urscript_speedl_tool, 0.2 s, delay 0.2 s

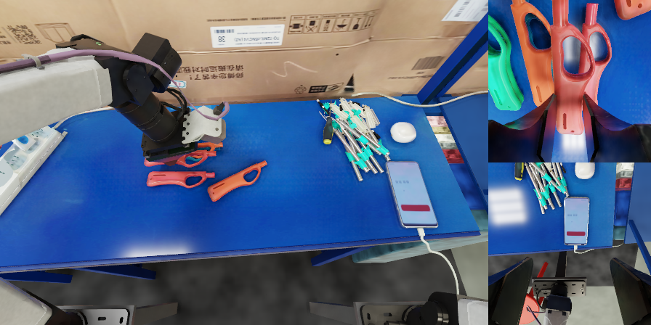R 357 238 221, 1 87 50, 100 -1 0, 87. L -149 488 264, 29 96 1, 5 0 -100, 28. Camera 557, 0 89 45, 100 0 0

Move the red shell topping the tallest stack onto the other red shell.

speedl(in_tool([0.000, 0.000, 0.000, 0.00, 0.00, 0.00]), a=5) # right
rq_move(0) # right
speedl(in_tool([-0.018, 0.030, 0.041, -0.02, 0.01, 0.03]), a=5) # left
rq_move(192) # left
